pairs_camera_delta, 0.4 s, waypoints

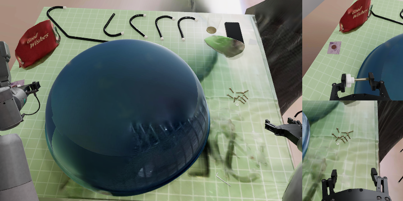R 423 73 842, -9 -34 94, 99 -8 6, 70. L -396 -42 804, -27 -25 93, 94 -28 19, 48. Camera 858, 0 -57 -82

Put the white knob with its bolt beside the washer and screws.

L: position x=+160 y=-30 z=-17 rotation rx=+1.1 ry=+6.3 rz=+10.9 grip=-7
